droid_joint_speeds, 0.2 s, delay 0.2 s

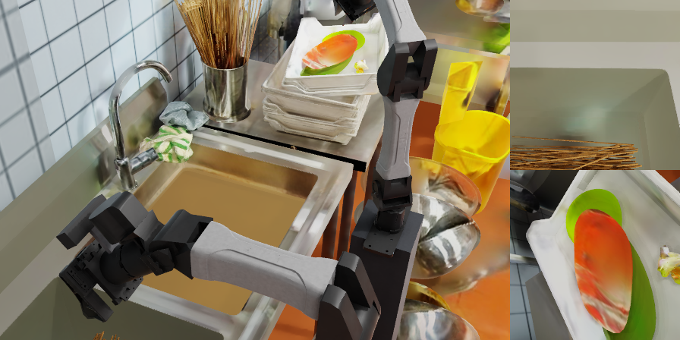R joints -51 96 126 -76 12 66, 251 -605 621, 28 -66 -70, -76 30 -58, 28. L joints 1 71 73 -41 0 0, 338 311 497, 76 1 -65, 2 -100 0, 72. Camera -166 816 1287, 33 -71 -62, -91 -42 0

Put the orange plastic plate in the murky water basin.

[0.03, -0.04, -0.05, 0.03, 0.04, 0.01, 0.62, 0.00, 0.00, 0.00, 0.00, 0.00, 0.00, 0.01]
